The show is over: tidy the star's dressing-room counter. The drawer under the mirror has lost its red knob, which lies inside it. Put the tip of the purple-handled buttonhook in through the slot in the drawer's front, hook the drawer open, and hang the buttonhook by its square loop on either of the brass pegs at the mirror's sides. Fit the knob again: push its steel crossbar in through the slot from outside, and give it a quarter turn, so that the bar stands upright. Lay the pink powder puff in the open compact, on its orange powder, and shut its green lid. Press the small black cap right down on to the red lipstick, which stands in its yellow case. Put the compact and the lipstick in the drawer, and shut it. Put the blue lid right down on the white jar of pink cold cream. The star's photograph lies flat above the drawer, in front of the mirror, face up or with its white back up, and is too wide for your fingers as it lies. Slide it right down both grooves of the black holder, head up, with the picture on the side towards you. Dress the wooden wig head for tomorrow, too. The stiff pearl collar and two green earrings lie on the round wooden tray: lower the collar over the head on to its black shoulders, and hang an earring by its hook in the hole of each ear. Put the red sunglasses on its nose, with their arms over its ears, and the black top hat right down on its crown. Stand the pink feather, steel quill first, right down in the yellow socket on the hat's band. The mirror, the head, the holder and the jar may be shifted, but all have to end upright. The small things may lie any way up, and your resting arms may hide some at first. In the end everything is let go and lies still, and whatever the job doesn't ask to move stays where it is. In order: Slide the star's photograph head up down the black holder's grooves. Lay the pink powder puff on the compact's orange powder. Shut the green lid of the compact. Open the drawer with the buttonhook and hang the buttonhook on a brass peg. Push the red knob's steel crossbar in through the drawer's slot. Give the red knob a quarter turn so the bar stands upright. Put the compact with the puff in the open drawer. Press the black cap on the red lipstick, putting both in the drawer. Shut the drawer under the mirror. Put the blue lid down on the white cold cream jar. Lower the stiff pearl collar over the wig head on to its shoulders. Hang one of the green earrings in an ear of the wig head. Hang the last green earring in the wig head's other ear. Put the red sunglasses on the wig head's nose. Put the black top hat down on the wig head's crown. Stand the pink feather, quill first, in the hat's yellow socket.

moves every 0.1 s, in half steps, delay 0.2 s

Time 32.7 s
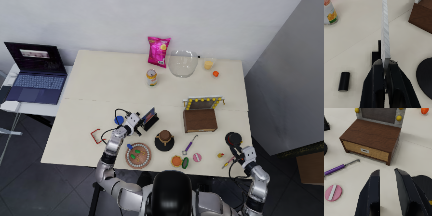C566 R589703292461542582590500543018e586694214 L479712328560548564572504430003e439700259

L496512496
L498512496
L498512496
L498510496
L502492502
L509472509512502497497
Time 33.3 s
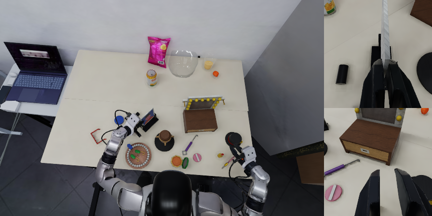C566 R589703292461542582590500543018e586694214 L478716327557554562573501432003e439700259

L507476507510502497497
L507480505508502497497
L504488504506502497497
L504492502
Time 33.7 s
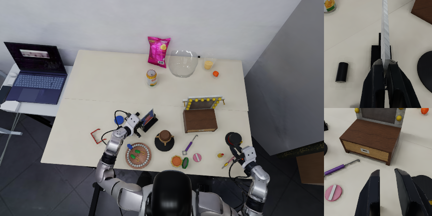C566 R589703292461542582590500543018e586694214 L478716327557552563573502432003e439700259

hold
hold
hold
hold
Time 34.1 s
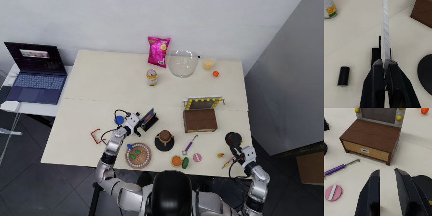C566 R589703292461542582590500543018e586694214 L478714328558550564573503431003e439700259

L500516502496500502497
L502528504494500505497
L500530504493500507497
L498530502495500507497
L498528502494500505497
L498526504494500505497
